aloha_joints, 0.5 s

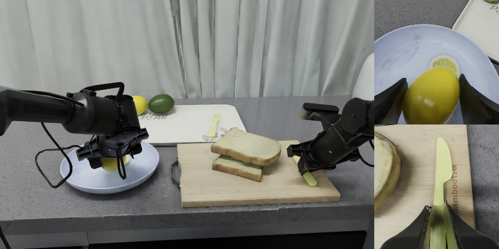R joints 3 70 -40 11 27 -1, 305 -256 37, 57 10 -81, -1 -99 -13, 13. L joints -38 88 -58 56 48 -100, 359 168 59, 68 22 -70, 39 -91 9, 62. Camera -273 59 426, 90 -8 -43, -9 -100 0
[-0.672, 1.531, -1.007, 0.976, 0.833, -1.741, 0.62, 0.045, 1.226, -0.703, 0.193, 0.479, -0.024, 0.13]

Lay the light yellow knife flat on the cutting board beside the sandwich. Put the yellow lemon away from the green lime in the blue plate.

[-0.674, 1.591, -0.985, 1.072, 0.858, -1.785, 0.86, 0.061, 1.259, -0.703, 0.224, 0.412, -0.026, 0.34]
